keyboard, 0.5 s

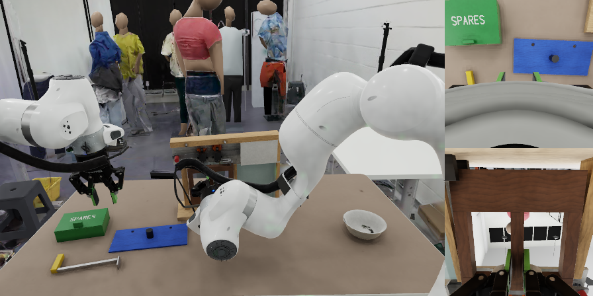R -57 446 851, -9 0 100, -100 -1 -9, 17. L -345 417 697, -1 99 14, 99 -1 14, 47. Camera 581, -2 37 93, 100 4 0

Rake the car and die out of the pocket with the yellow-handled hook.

R> d1 r19 s10 i1 x17 L> a63 f27 s10 k13 q1 l2 x1
